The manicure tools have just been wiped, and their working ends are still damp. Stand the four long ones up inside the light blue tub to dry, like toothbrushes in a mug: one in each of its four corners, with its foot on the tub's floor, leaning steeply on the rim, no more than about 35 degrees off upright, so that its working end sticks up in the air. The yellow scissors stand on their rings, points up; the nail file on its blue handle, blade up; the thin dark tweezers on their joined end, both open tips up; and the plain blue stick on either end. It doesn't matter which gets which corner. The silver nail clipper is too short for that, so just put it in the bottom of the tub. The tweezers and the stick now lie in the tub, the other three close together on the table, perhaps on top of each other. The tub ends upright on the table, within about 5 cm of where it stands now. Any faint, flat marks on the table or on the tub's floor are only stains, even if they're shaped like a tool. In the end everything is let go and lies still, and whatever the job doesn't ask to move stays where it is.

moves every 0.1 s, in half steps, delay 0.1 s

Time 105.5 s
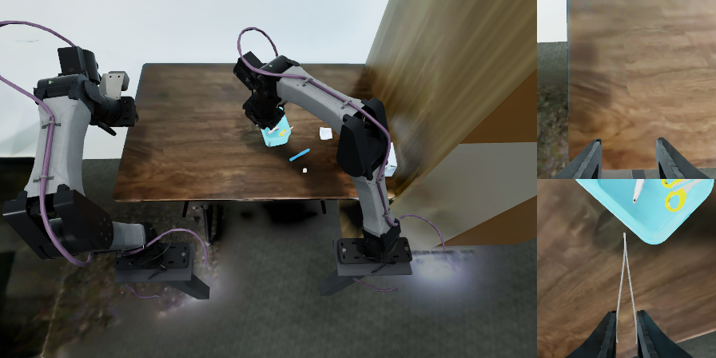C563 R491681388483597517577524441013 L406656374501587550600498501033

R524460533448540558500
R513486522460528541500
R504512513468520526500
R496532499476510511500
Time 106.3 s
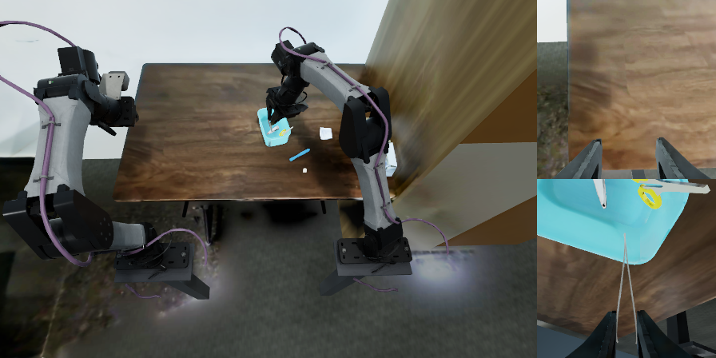C563 R498688395462592491553514417013 L406656374501587550600498501033

R503500506
R503494506
R501488506
R501484506
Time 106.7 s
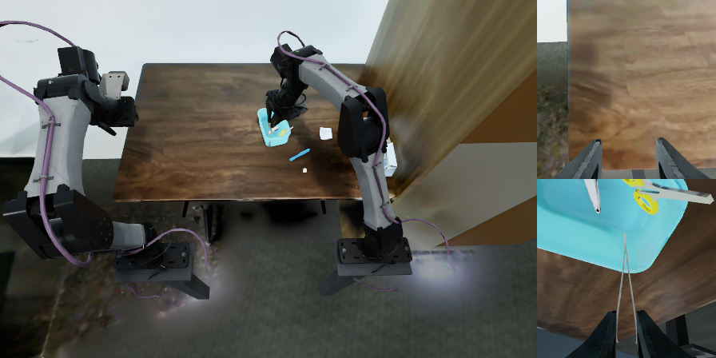C563 R499690395463592490553512416013 L406656374501587550600498501033

R501482506
R501484506
R499482506
R499482506
R501482506
R501482506
R501482506
R501482506
R501482506
R501482506
R499484504
R500486502
R500490500
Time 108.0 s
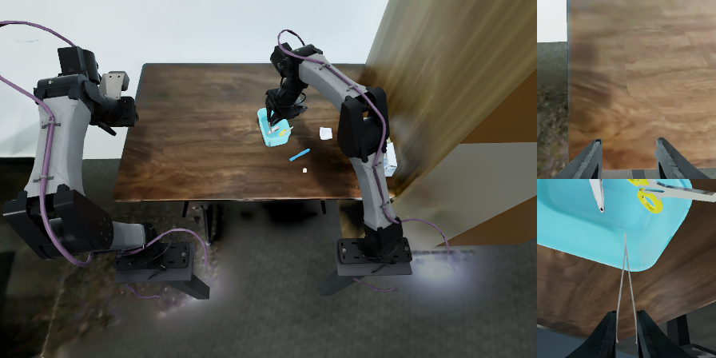C563 R498689396462592490553513416013 L406656374501587550600498501033

R500490500
R500490500
R500490498
R500490498
R500492498
R502492498
R502492498
R502492498
R500492498
R500500500504502501500
R500508502
R500522500506500499500
R502526500506500499500
R502522498506500499500
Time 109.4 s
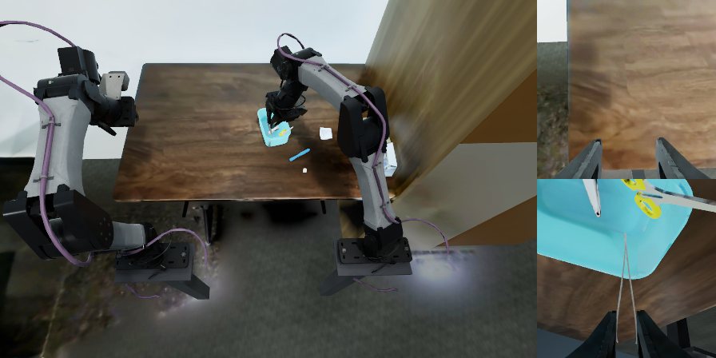C563 R499693395463592490553512416013 L406656374501587550600498501033

R502514500508502501500
R500502502508502501500
R500494502508500501500
R497482504510500501500
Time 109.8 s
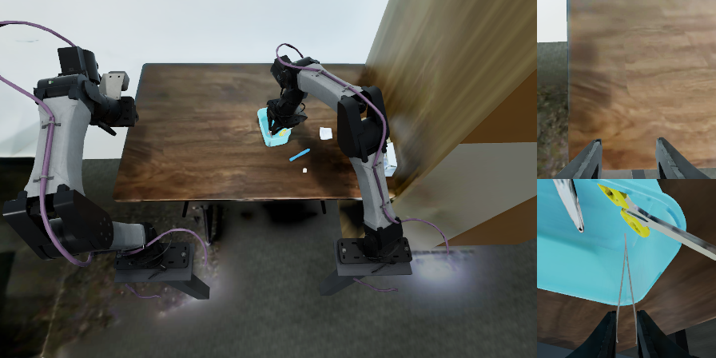C563 R499699394464593488553510416013 L406656374501587550600498501033

R498480502508500501500
R500480500508500501500
R498480500508500501500
R498480500508500501500
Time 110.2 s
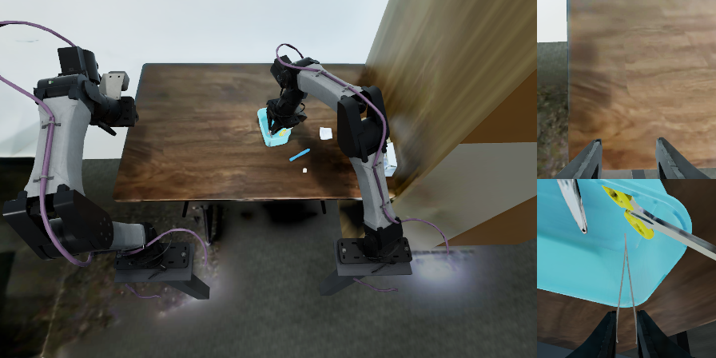C563 R499699395464593489553511416013 L406656374501587550600498501033

R498478500508500501500
R498478500508500501500
R500478500506500501500
R498478500506500501500
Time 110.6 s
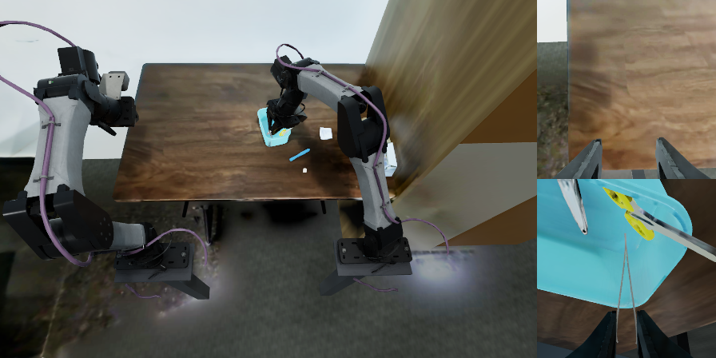C563 R499699395464593490553512416013 L406656374501587550600498501033

R498482500
R498484500
R498484500
R498484500
R498484500
R498484500
R498484500
R498490500
